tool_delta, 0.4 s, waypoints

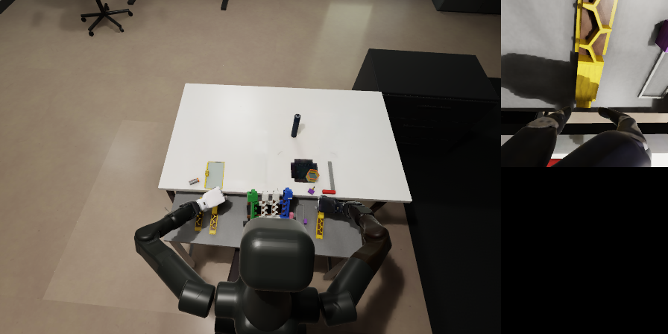R 383 1312 575, 2 91 41, -100 0 6, 31, tips -10 85 173, -11 134 187, -17 88 124, -37 96 123, -56 103 119. L -146 1266 595, 7 86 51, 91 -27 32, 32, tips -10 93 166, -12 151 169, 6 108 114, 22 106 114, 43 109 112. Camera 1281, 1 85 53, 100 -1 0

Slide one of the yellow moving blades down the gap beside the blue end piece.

R503498501501501500506t500500500i500500500r500500500 L498483509499507535506t500501500i500499500
